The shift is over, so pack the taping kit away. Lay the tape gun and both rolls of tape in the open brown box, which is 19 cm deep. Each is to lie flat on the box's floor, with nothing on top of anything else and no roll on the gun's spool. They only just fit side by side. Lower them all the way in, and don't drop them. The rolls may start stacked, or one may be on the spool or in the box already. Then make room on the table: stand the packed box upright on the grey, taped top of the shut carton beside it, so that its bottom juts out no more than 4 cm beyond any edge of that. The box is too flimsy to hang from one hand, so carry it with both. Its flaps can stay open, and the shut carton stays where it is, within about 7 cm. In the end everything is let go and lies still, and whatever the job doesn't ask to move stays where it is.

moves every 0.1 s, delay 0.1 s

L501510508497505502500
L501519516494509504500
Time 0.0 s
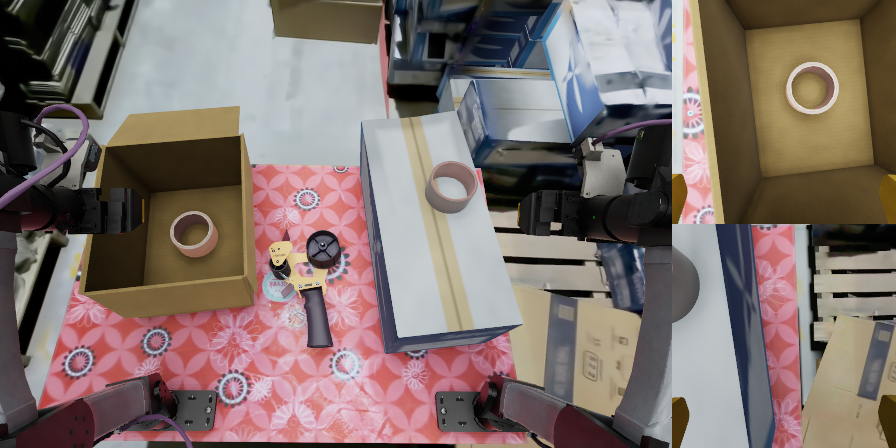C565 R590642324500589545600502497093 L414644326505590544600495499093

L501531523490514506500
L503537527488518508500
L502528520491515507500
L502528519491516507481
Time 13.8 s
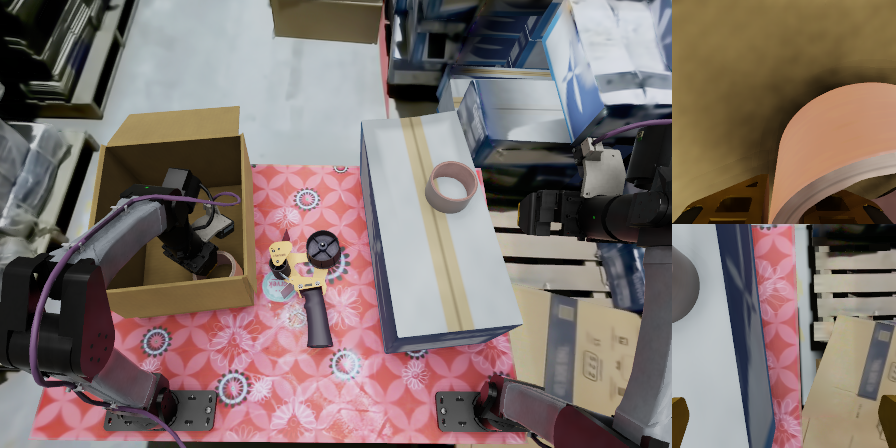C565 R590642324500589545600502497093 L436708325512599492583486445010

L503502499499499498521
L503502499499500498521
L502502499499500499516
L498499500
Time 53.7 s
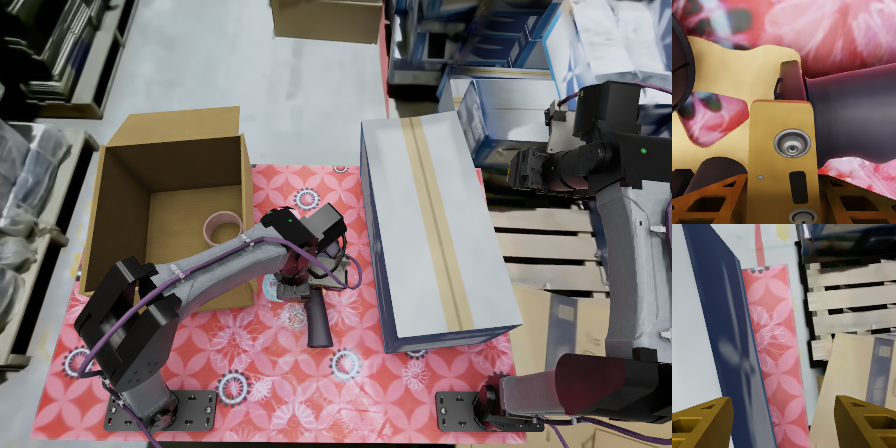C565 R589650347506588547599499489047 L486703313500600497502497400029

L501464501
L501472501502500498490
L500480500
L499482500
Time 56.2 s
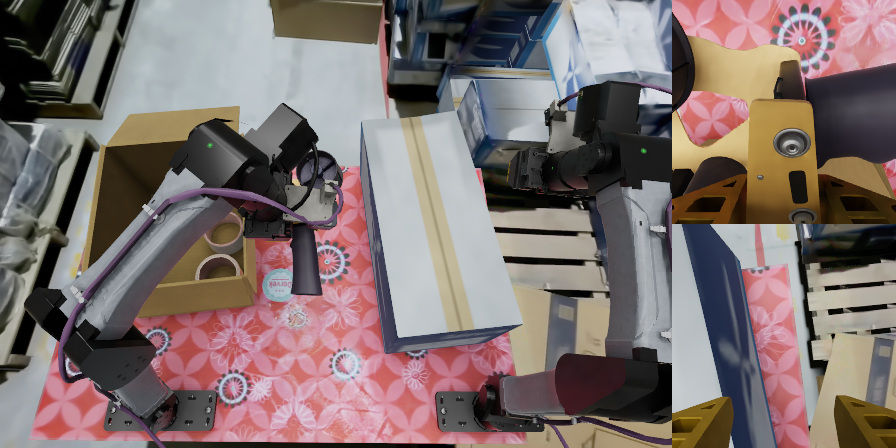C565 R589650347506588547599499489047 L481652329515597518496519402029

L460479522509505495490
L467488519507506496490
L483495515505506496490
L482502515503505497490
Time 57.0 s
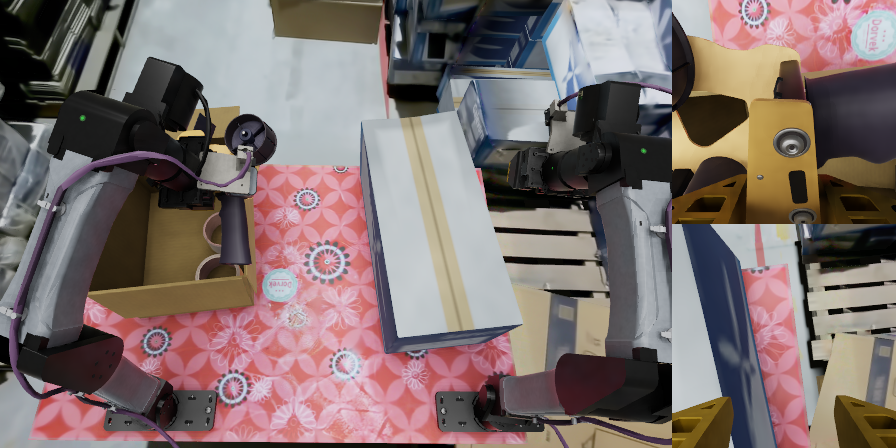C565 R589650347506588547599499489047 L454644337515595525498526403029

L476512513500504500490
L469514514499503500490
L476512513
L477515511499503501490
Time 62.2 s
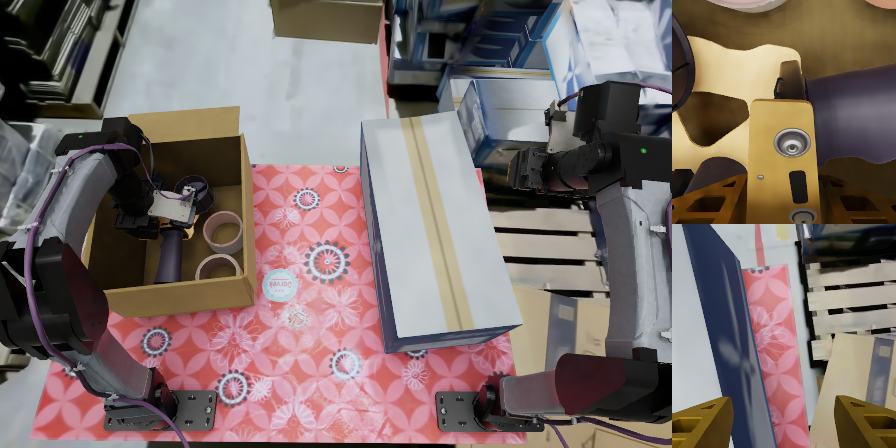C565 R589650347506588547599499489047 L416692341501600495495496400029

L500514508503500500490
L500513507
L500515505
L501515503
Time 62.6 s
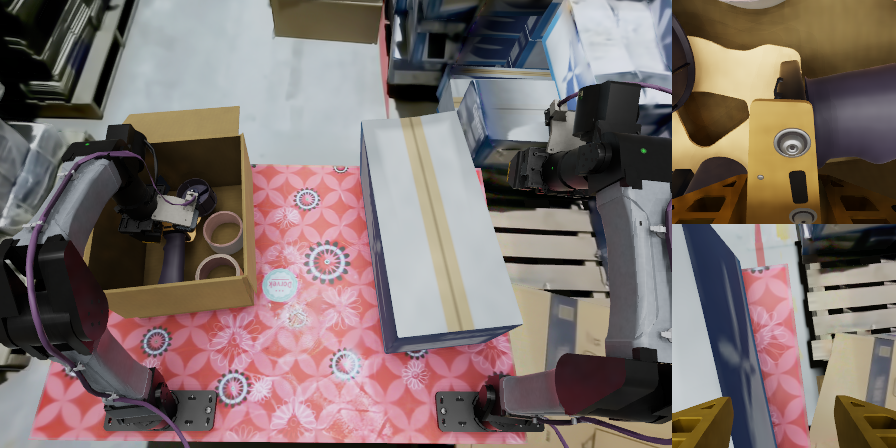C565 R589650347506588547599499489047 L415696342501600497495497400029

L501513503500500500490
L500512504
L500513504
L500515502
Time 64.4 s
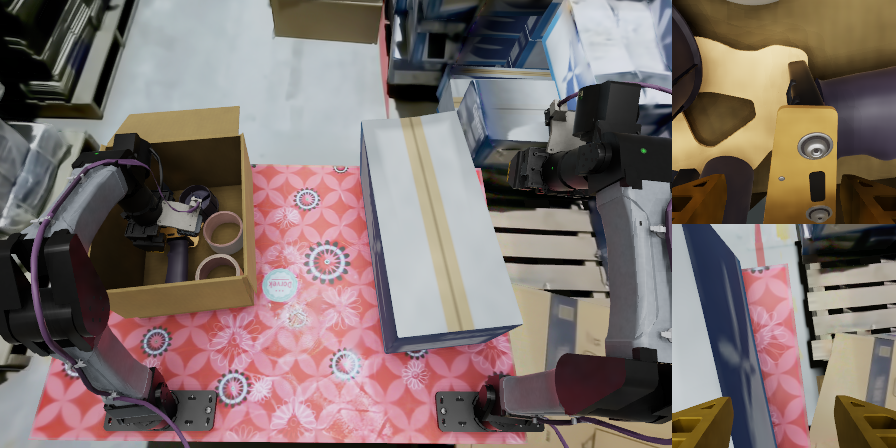C565 R589650347506588547599499489047 L415702342501600498495498400053

L501500497
L501500498
L500500497
L500500498
L500499498
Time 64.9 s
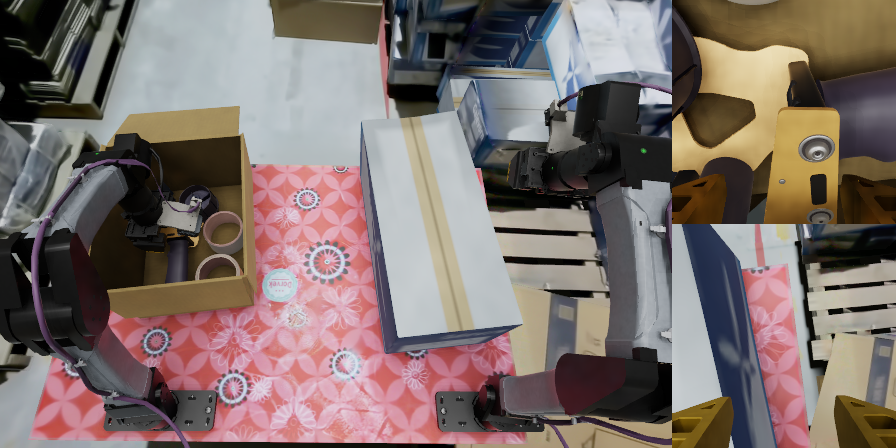C565 R589650347506588547599499489047 L415702342501600498495498400053

L500499498
L500498498
L500499497
L500499498
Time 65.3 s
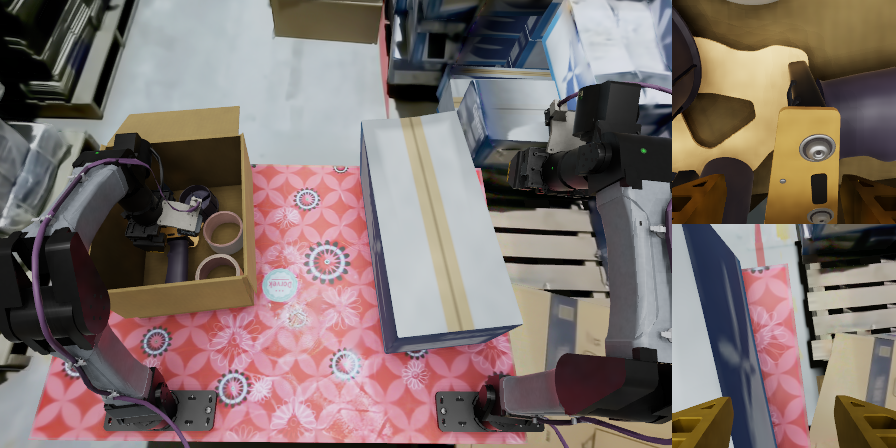C565 R589650347506588547599499489047 L415702342501600497495497400053

hold
hold
hold
hold
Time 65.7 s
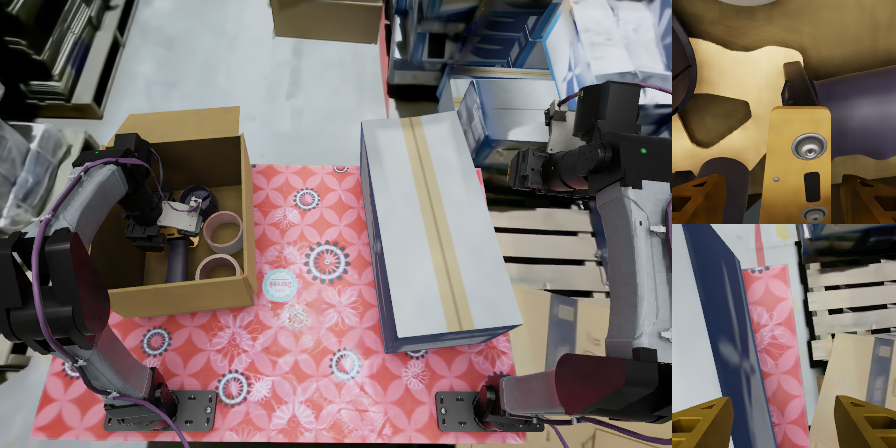C565 R589650347506588547599499489047 L415702342501600496495496400053

R485499498503500500500 L500490500
R470497497506501500500 L500480500
R470497497506502500500 L500480500
R469490495508504500500 L501475497500496498500
R471487495510506500500 L503471494499492496500
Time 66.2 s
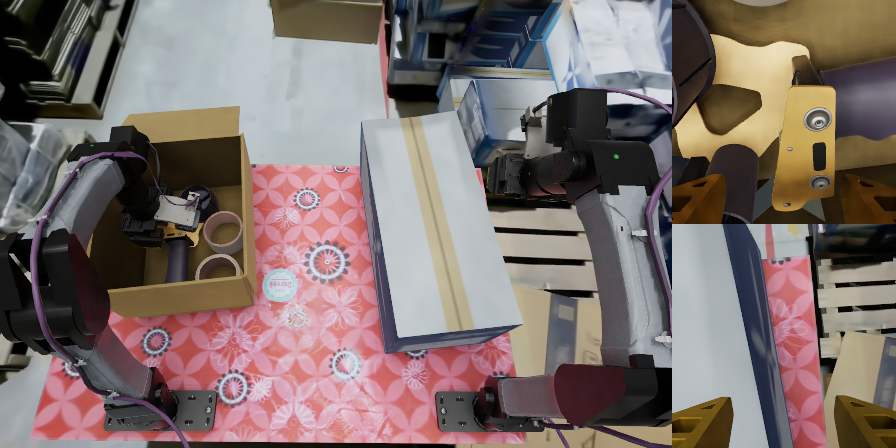C565 R579652346503588547600500492047 L415697343501600497495497400053

R467489493510507500500 L504463494499488494500
R476491495508506501500 L504471494500489494500
R478491496508506501500 L504476494502487493500
R476492495508506501500 L505479494503485493500
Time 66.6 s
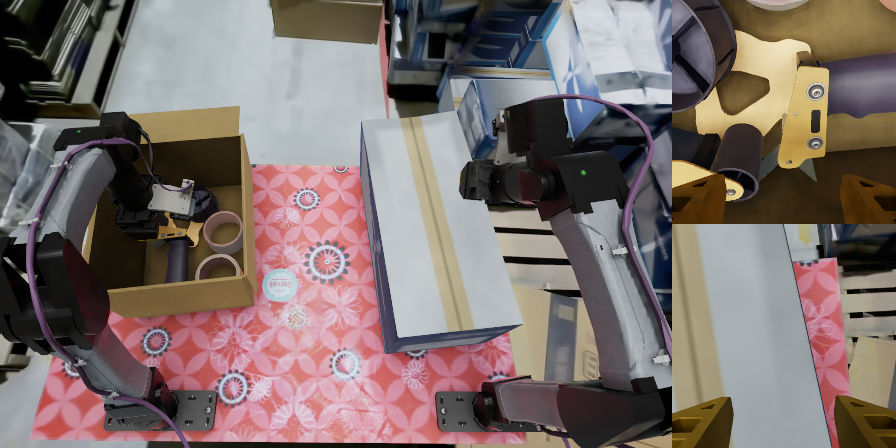C565 R568651344502586551600502493047 L415690343503600496502496400053

R468493492508504500500 L505474499506482492500
R475492494508503501500 L504475501507485493500
R478491495508505501500 L504472502509485493500
R476492495508505501500 L505472502509484493500
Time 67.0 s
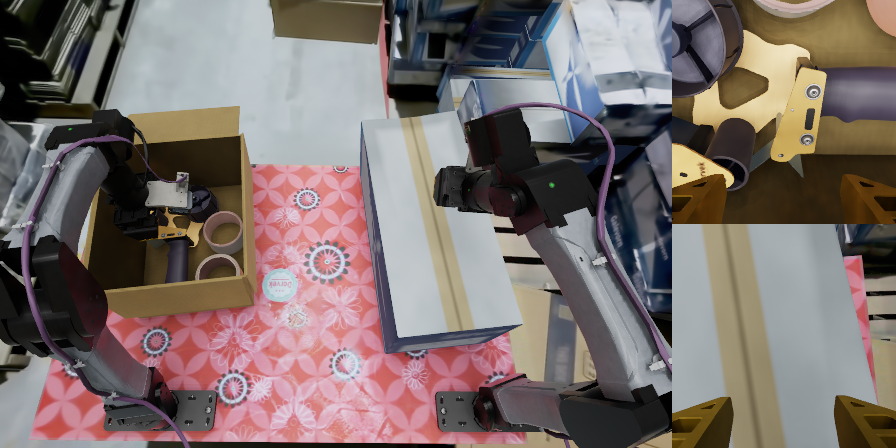C565 R556651342501585553600503494047 L415687343507600497514496401053

R467492493509504501500 L505470502510483493500
R476493495508503501500 L505474502510486494500
R478494496507505501500 L504473501510485493500
R476494496507505501500 L503473501511484493500
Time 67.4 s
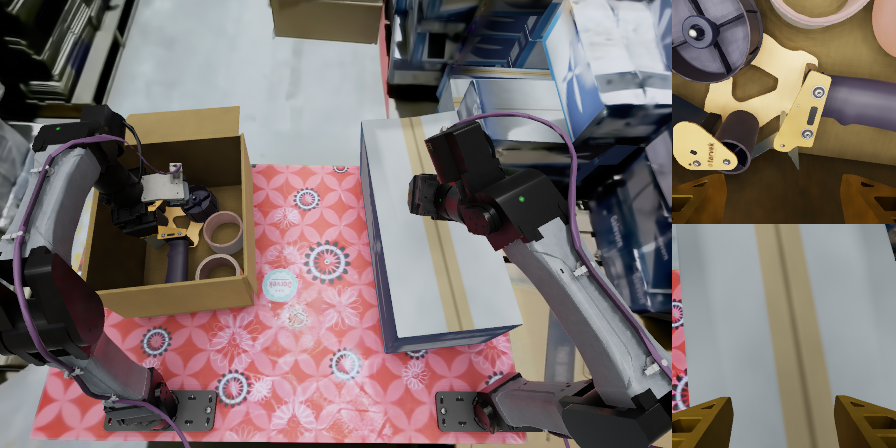C565 R545651339499583556600504497047 L416682343509600503526500404053

R467495495508504501500 L503471501511483492500
R475496498507503501500 L503475502510486493500
R476497501506504501500 L503476501511486493500
R472497501506504501500 L502476500511485492500
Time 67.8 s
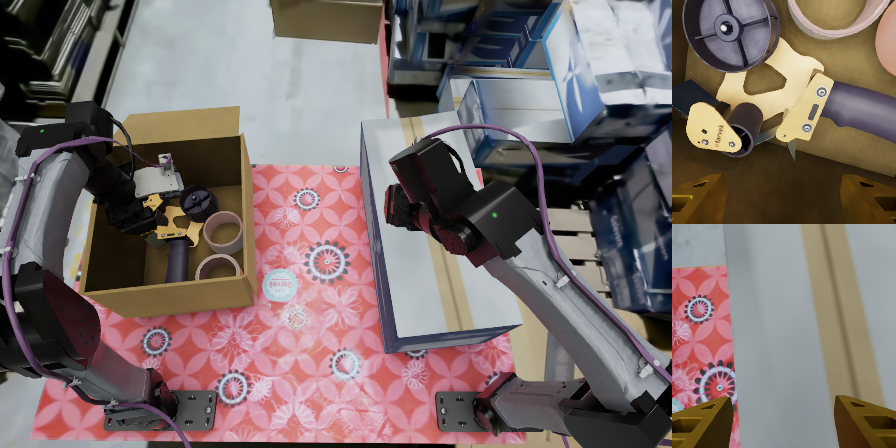C565 R535651335496581559600505499047 L416677343512599509538504408053

R464497500507503501500 L501474499512483492500
R471493501507503501500 L502479499511487493500
R473489503508504502500 L502482498510487493500
R470487502509504502500 L501483498510485492500
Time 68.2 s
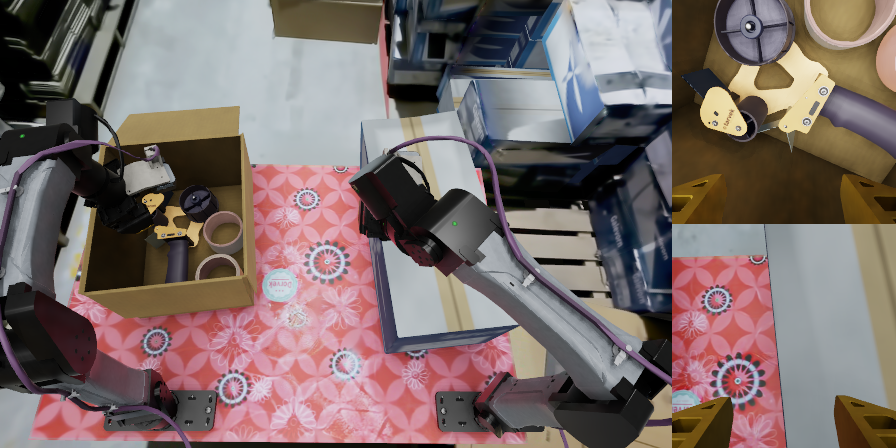C565 R524653332496581559600504501047 L415672342513598517550508414053

R463489500509503502500 L499481498512483492500
R471492500507502501500 L500483500511487493500
R473493501507503501500 L500482501512487493500
R471491501507503502500 L499482503513486492500
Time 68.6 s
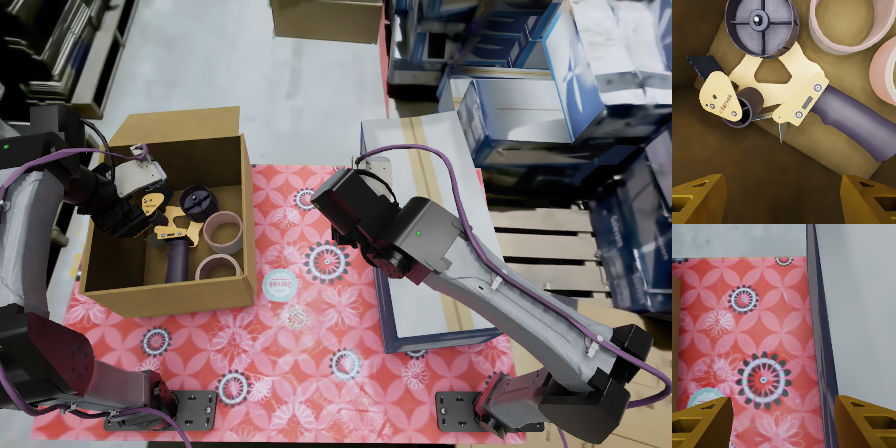C565 R513653330494579561600505504047 L414668339515597522561508421053

R463491500508502502500 L497482501513483492500
R471493499507502501500 L498483504513487493500
R473495499506502500500 L498482504514487493500
R471494500507503501500 L497483504514486493500
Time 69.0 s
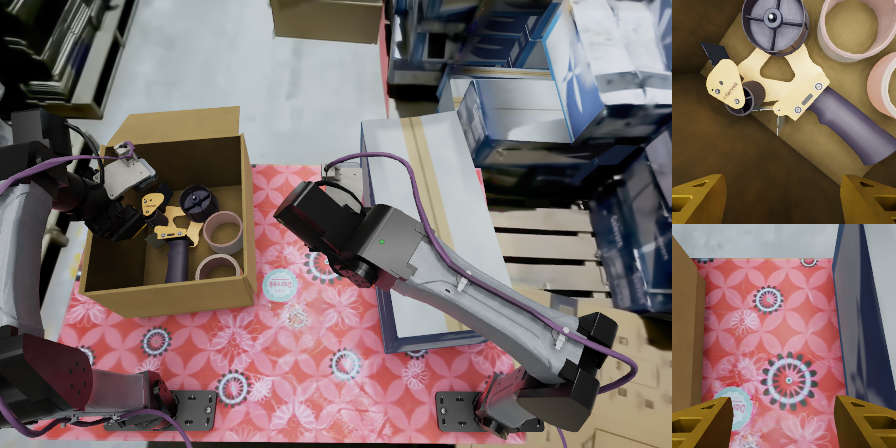C565 R502653328491577563600506507047 L412665336515595527571509430053

R463493499507502501500 L496482503514484492500
R473496498505502499500 L497483505514488494500
R475498499505502499500 L497483506514488494500
R475499499505502498500 L495484505514486493500
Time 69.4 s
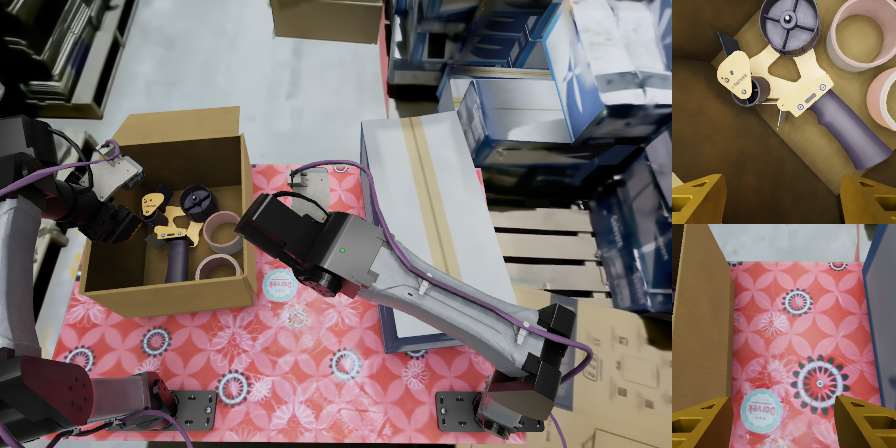C565 R490653326488575565599508509047 L411662334515593534579509440053

R467498499506501499500 L493483503515484493500
R475500498505501498500 L495485505514488494500
R476503500504501498500 L495484505515487494500
R475503504505502499500 L493485505516486493500
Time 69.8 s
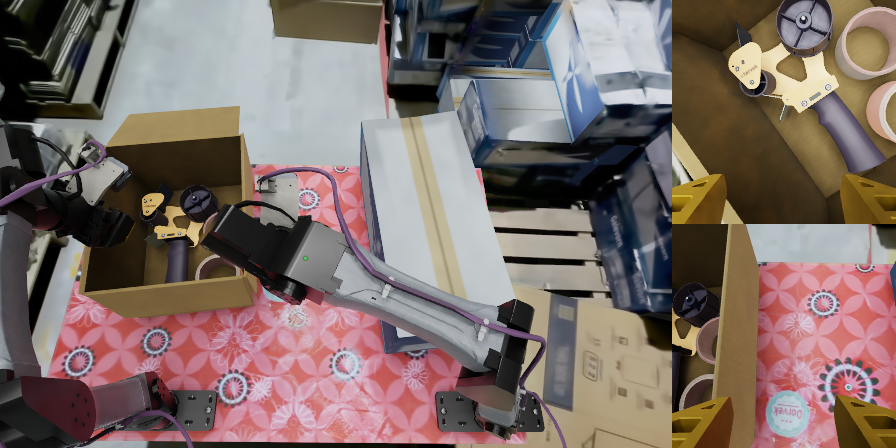C565 R478654325485573567599509512047 L409661332514591539587508451053

R471502505505502500500 L491485504515485493500
R468509508505502499500 L488483503517482493500
R469514513504502499500 L487482503518480492500
R482511512504502499500 L490485505516484494500
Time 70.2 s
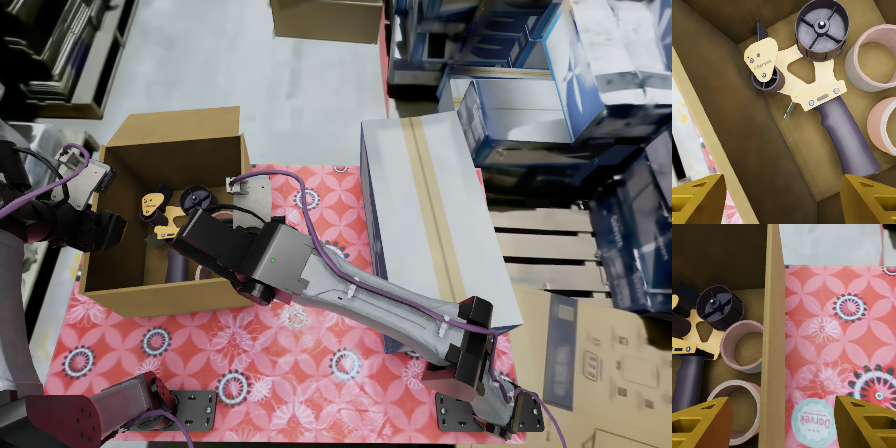C565 R467656326482571568598512514047 L405659329511588546594505466053

R494514515503503497500 L489485505517483494500
R501514519503503497500 L487486505517481493500
R501511517503503498500 L483488502517479492500
R500510515503502498500 L482486504518478492500
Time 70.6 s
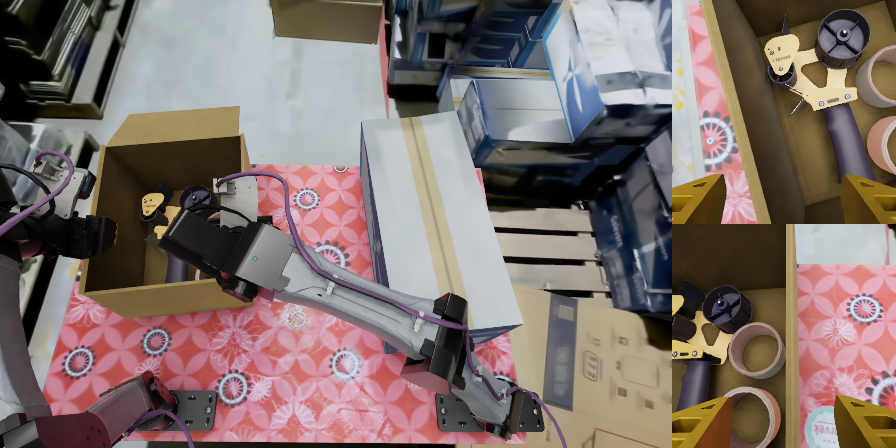C565 R463659328482571568598512514047 L401659326507585552599501485053

R501510511503501497500 L484489508518480493500
R501510508502501496500 L486492512518482494500
R501509507502501496500 L490494516516488497500
R502506507502501497500 L493494519514493499500
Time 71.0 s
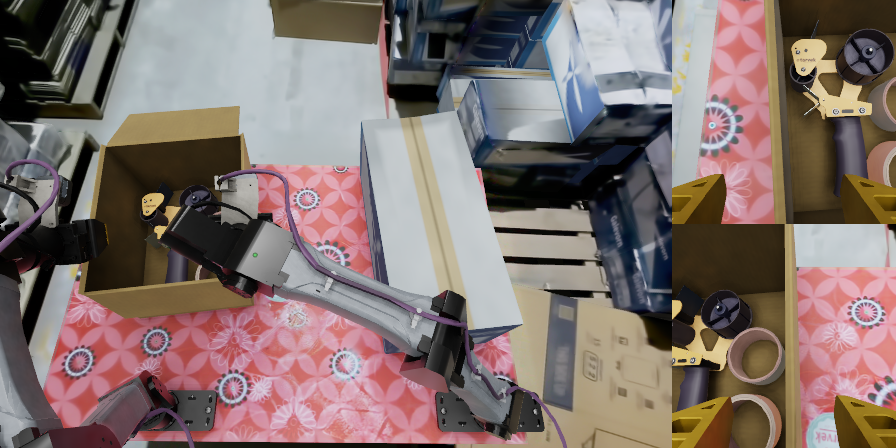C565 R463660330482571569598512513047 L397660324502582558600494505053

R502505507502501497500 L494492520513496501500
R502502506502501498500 L495493520513498502500
R502502504 L496495519512499502500
R501501502 L496497519511499502500
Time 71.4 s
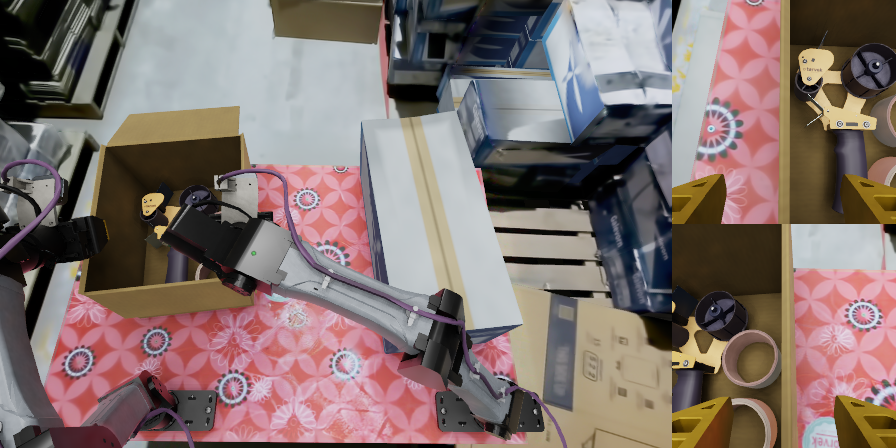C565 R463662331484570569599510513047 L396662325500580560599492511053

L497495519510499502500
L497494517510500502500
L497494516509500502500
L497494514509500503500
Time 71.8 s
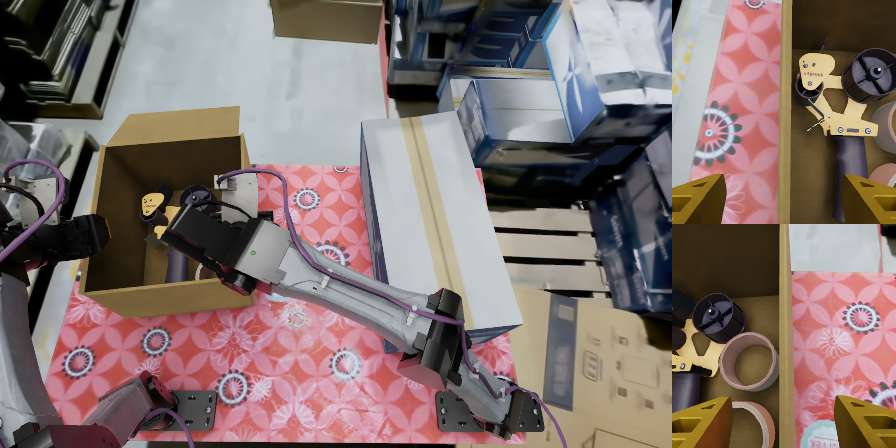C565 R463662332484570570599509513047 L396663327500579561599491511053

L497494513509500503500
L497493513509500503500
L497493513509500503500
L497491512509500503500
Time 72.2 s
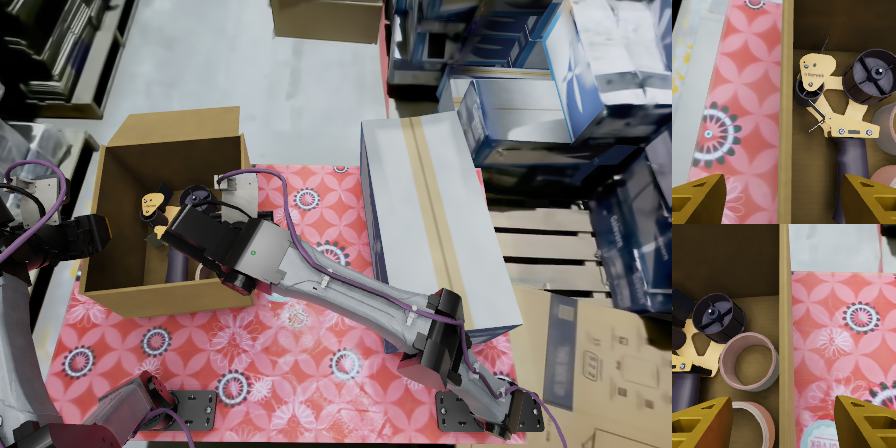C565 R463662332484570570599509513047 L396663327500579561599491512053

L497489511508500503500
L497488509507501503500
L498490507506501502500
L499493504504501501500
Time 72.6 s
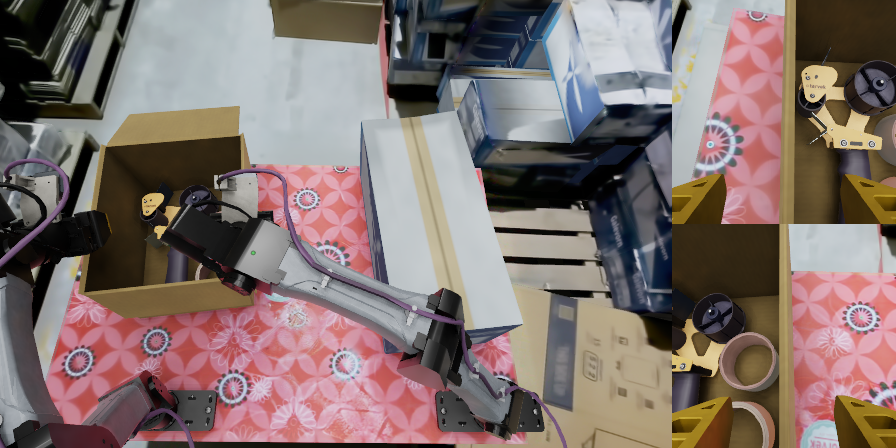C565 R463662332484570570599509513047 L395663329499576565599492512053

L501495502
L501498500
hold
hold
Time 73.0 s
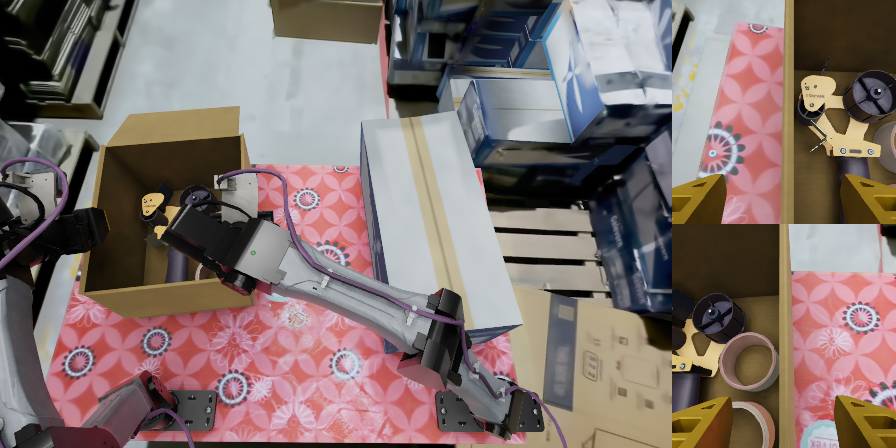C565 R463662332484570570599509513047 L395661330498574567599493511053

hold
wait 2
R499506506 L500506505
R497512511 L500513511
R496517517 L498519516
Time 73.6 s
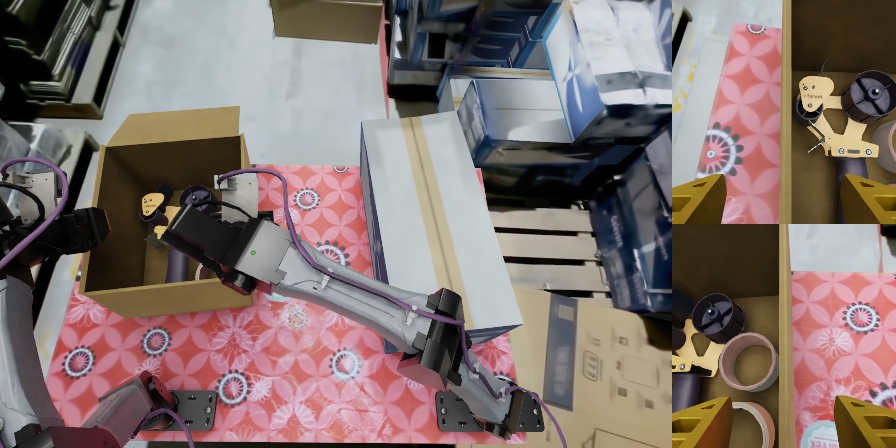C565 R463662332485570570599509512047 L395661331499574567599492510053

R494519518 L498524518
R494515513 L496521515
R492511509 L495518514
R491508507 L495515513
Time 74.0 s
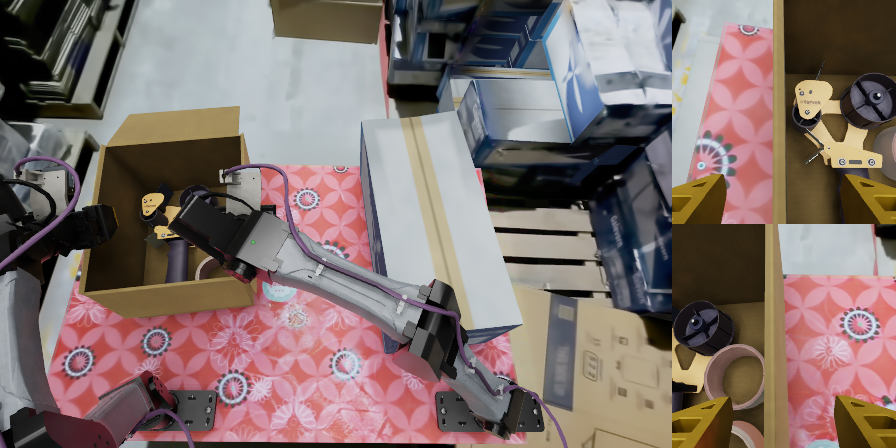C565 R464667338487570571599508510047 L396665335501574568599491508053

R491508507 L495517512499498501500
R493509507 L495518510498497501500
R494505504 L495515507498497501500
R494504504 L495514507497497501500
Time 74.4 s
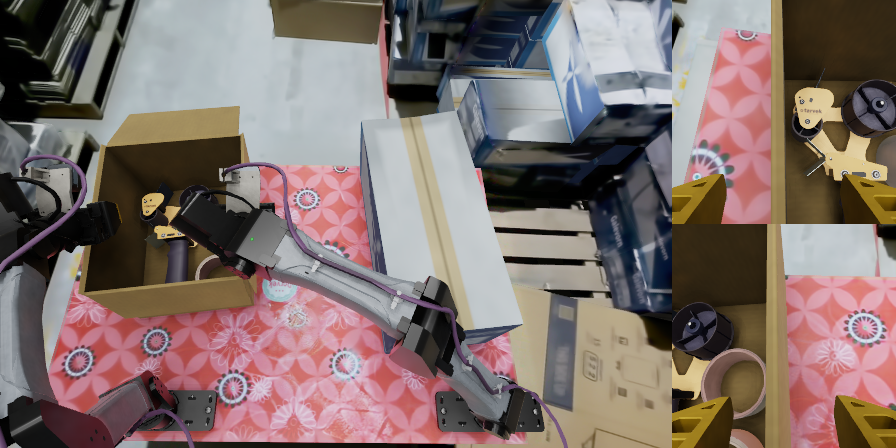C565 R463670340487569571599508511047 L396667337501573569599491508053

R493506504 L494515507497497501500
R493508505 L494517508497497501500
R494508505 L495517507497497501500
R494505503 L495514505497497502500
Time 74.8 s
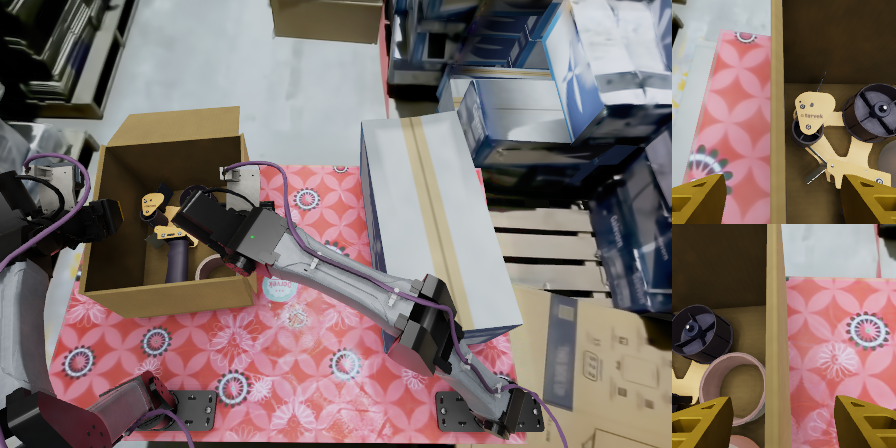C565 R462671342487569571599508511047 L396669339501573569599491508053

R494501501 L495512503497497502500
R494501499 L495511502497497501500
R495501499 L495512501497497501500
R495501499 L495512501496497501500
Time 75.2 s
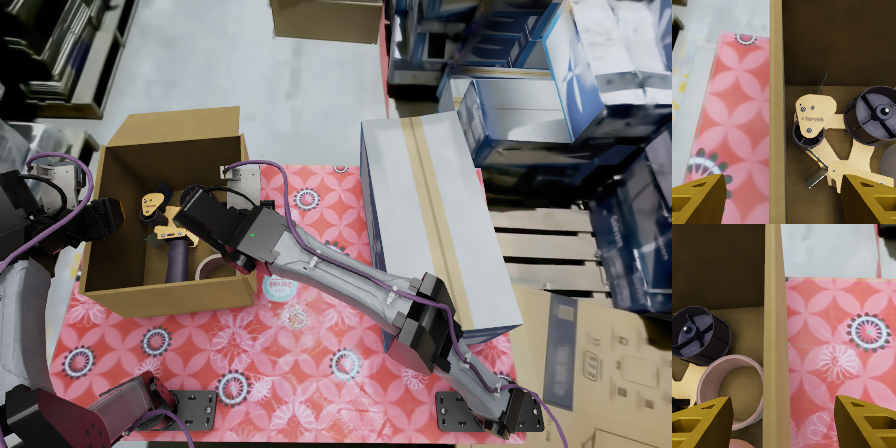C565 R462672343487569571599508511047 L396669340501572569599491508053

R495501499 L496510500497497501500
R496501499 L497506500
R497501499 L498502500
R498500500
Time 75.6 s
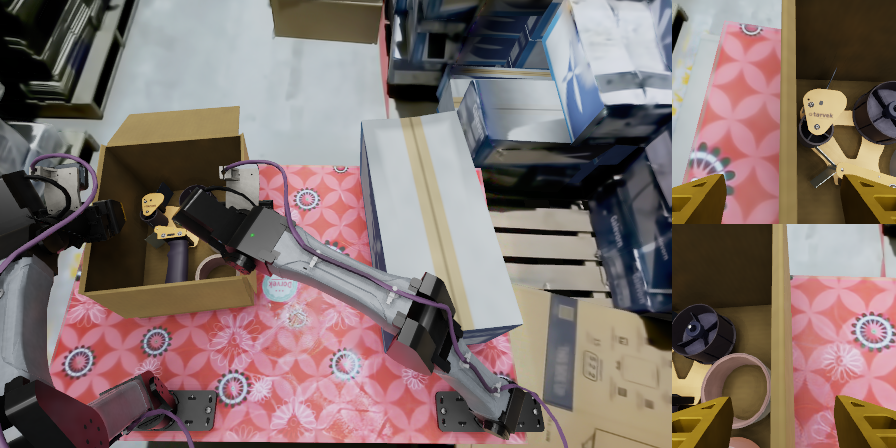C565 R461672343485570570599509512047 L395672340499574567599492511053

hold
hold
R500498500
R500497500
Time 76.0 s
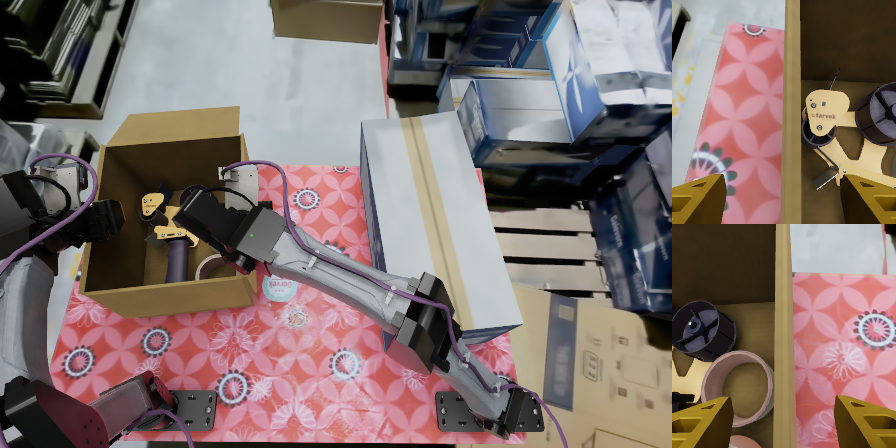C565 R461673342485570569599509513047 L395672340498574567599493511053

R500497500
R500497500
R500497500
R500497500
R500497500
R500497500
R500497500
R500497500
R500497500
R500497500
R500497500
R500497500
R500497500501501501494 L501500500500501500494
R500498500501501500494 L501500500500501500494
R500498500501501500488 L501500500500501500488
R500498500501501500488 L501500500500501500488
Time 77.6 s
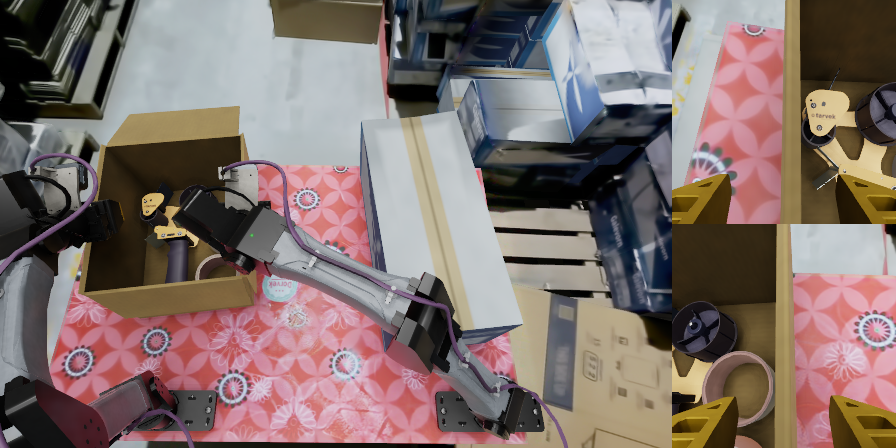C565 R461672342484570570599509513040 L395672340498574567599493511046

R501501500500501500488 L501500500500501500488
R502502500500501499488 L501500500500501500488
R502502500500501499488 L501500500500501500488
R501502500500501499488 L501500500500500500488
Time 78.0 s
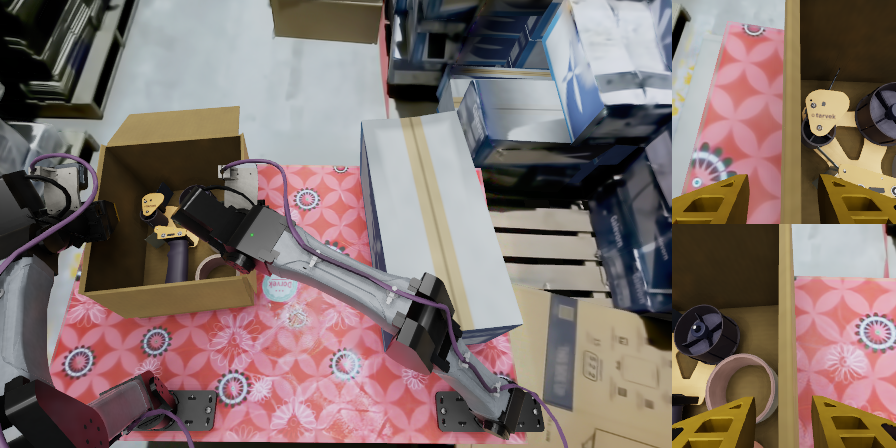C565 R461671343484569570599510513021 L395672340498574567599493511028

R501502500500500499490 L501500500500500500488
R501503500499500499492 L500500500500500500489
R501504499499500499494 L500500500500500500491
R500503499499500500495 L500500499500500500493
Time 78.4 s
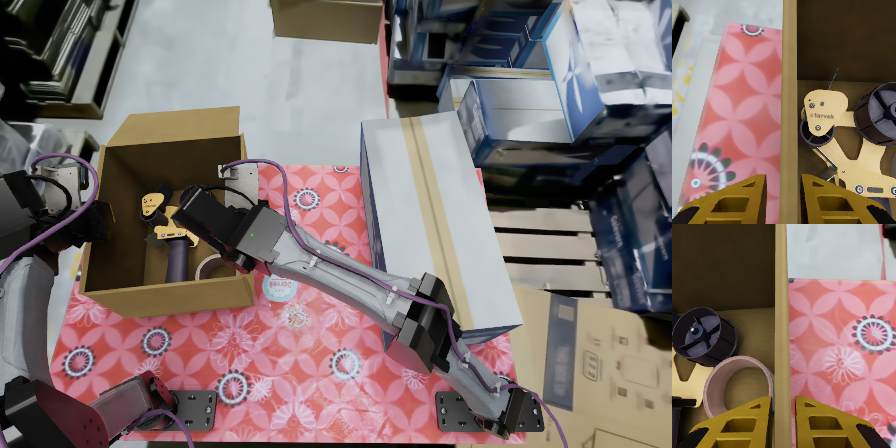C565 R461671343485569571599509512007 L395672340499574567599492510010

R499503499499500500495 L498500499500499500495
R500503499499500500495 L497500499499499500495
R500503499499500500504 L497500499500499501495
R500503499 L498500499500500501495
